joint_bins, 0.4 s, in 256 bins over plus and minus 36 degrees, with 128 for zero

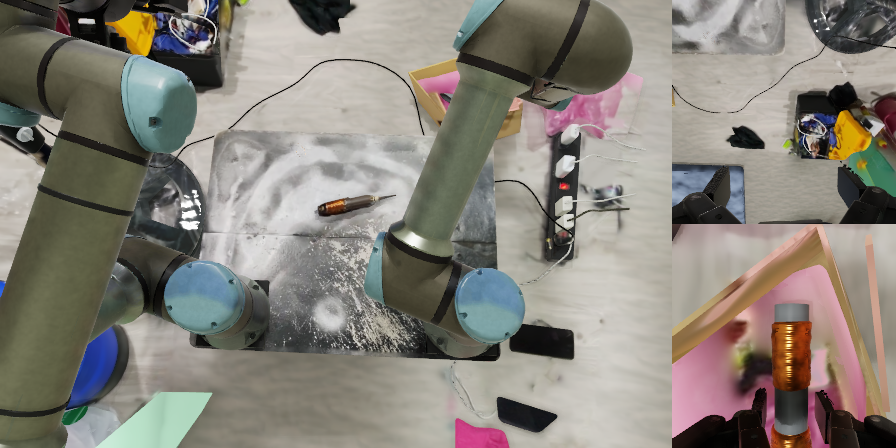R joints 68 -35 96 -152 -90 -109, 640 -342 -190, 0 0 -100, -100 4 0, 42. L joints 72 -128 111 -104 -81 -15, 372 293 437, 51 0 -86, -1 100 0, 88. Camera -114 -3 981, 30 3 -95, 3 -100 -2

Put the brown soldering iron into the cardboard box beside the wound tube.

128 118 130 135 128 128 119 128 128 128 128 128 128 255
